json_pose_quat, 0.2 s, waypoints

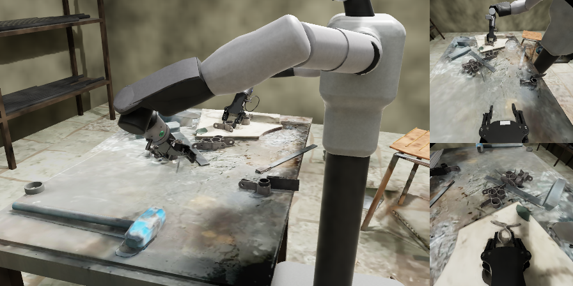R 438 -264 32, 19 71 -68, 97 -26 -1, 37. L 415 320 136, -8 -70 -71, -99 11 0, 56. Camera 37 1234 565, 27 -89 -37, -96 -29 -1
{"right": {"position": [0.438, -0.264, 0.032], "rotation": [0.247, -0.728, -0.555, -0.318], "gripper": 0.037}, "left": {"position": [0.415, 0.320, 0.136], "rotation": [0.284, 0.617, -0.688, 0.255], "gripper": 0.056}}

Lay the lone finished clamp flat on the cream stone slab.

{"right": {"position": [0.439, -0.266, 0.032], "rotation": [0.242, -0.729, -0.556, -0.317], "gripper": 0.054}, "left": {"position": [0.415, 0.319, 0.136], "rotation": [0.286, 0.616, -0.688, 0.257]}}
